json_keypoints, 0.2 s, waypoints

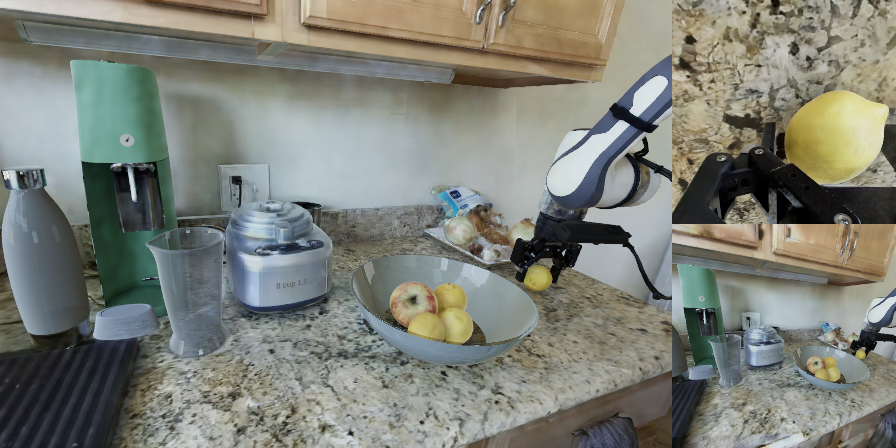R 553 -72 22, 9 -1 -100, 31 95 2, 78. Camera 97 650 370, 87 -38 -32, -39 -92 5
{"arm": {"points": [542.7, -70.5, 141.2, 538.0, -118.5, 20.9, 568.1, -25.3, 22.5]}}

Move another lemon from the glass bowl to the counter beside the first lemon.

{"arm": {"points": [556.6, -70.4, 140.9, 553.0, -117.8, 20.2, 583.2, -24.3, 22.6]}}
